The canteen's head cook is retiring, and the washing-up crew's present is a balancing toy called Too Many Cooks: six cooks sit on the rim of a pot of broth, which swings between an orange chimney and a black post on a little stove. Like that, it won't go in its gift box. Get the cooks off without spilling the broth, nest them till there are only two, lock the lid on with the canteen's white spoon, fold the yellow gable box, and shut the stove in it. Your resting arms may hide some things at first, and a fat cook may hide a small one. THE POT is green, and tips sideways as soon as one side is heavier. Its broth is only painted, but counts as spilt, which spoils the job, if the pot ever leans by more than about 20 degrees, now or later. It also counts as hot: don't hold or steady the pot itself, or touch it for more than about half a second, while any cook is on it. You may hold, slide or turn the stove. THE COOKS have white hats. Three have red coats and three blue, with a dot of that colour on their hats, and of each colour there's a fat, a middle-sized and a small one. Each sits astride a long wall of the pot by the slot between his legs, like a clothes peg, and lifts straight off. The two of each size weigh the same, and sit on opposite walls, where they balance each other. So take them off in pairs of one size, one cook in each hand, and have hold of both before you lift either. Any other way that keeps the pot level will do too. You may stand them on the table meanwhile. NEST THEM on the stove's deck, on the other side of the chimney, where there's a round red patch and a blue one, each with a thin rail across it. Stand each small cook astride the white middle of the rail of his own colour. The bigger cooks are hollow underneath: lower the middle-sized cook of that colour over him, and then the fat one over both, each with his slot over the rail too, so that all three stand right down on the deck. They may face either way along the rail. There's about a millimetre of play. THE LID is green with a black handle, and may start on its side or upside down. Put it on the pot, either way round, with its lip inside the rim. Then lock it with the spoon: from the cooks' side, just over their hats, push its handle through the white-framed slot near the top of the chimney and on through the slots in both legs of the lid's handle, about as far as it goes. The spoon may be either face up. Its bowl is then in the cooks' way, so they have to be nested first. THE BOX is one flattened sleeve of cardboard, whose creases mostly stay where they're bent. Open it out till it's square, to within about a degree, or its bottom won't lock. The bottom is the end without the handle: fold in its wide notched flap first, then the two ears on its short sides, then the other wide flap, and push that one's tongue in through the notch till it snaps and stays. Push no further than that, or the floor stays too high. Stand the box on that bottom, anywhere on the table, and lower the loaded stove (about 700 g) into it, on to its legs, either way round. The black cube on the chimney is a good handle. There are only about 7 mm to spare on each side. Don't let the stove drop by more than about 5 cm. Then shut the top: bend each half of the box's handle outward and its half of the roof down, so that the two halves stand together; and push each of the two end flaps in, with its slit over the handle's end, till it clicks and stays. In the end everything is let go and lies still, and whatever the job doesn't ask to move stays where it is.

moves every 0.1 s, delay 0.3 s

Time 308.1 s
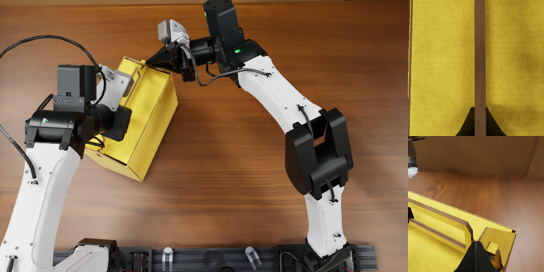C572 R464671350403521489489503599000 L451681323517588544592501462006

R500504502
R500504502
R500504502
R500504502
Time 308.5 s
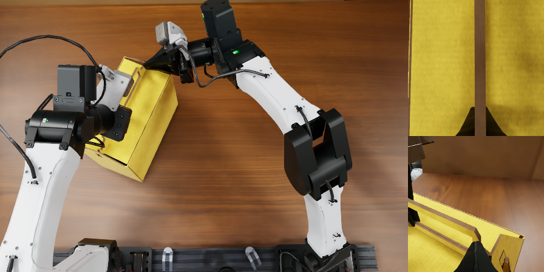C572 R464670349403520487487503599000 L451681323517588544592501462006

R500504502
R500503502
R500503502
R500503502
R500503501
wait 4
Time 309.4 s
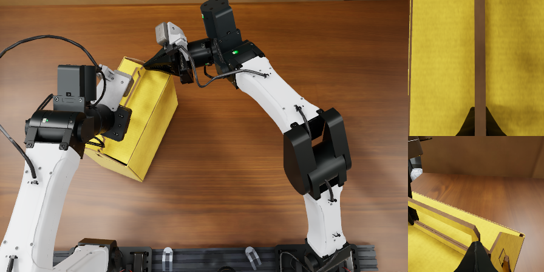C572 R463671349403520487487504599000 L451681323517588544592501462006

R509496496501501499500
R516492492
R523488488502501498500
R528480485503502499500
R537473491506503500514
R543475494506504500508
R546483500505504499508
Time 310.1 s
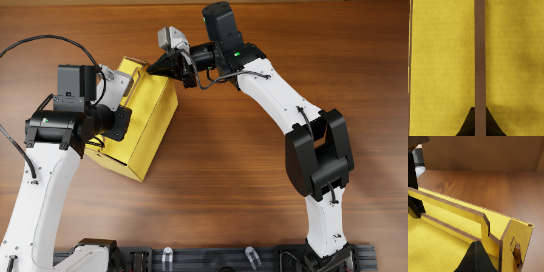C572 R467672346404523487488506599000 L451681323517588544592501462006

R546489504504504499500
R538495514504503501517
R531497522505503502515
R522497524504502502516
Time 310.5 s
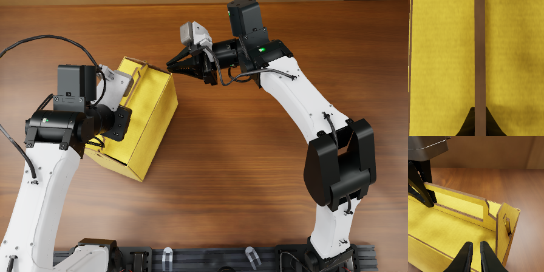C572 R479668347404525492493506600010 L451681323517588544592501462006

R517501524503501502509
R512504518501500501508
R510503513501500501505
R507498509
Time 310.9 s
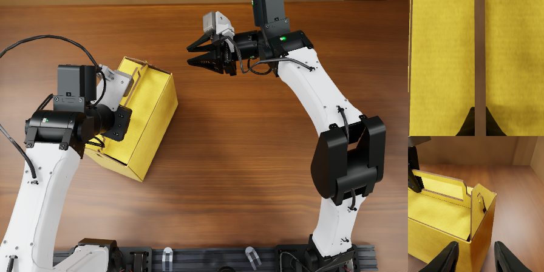C572 R488668355403526498499502600032 L451681323517588544592501462006

R506496505
R505496502
R504497501
R504497500
